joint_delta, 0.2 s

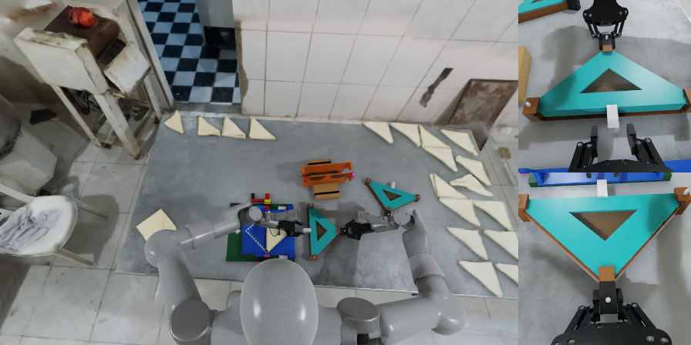R joints 35 71 -51 -68 37 -17 80, 371 -341 33, 3 75 -66, 100 -4 0, 18. L joints -70 25 99 -85 -57 10 -28, 381 -139 55, -3 -84 -53, -100 3 0, 36. Camera 14 45 1227, 49 -1 -87, -1 -100 0

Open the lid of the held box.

R500500500500500500500486 L512469503527504496506501
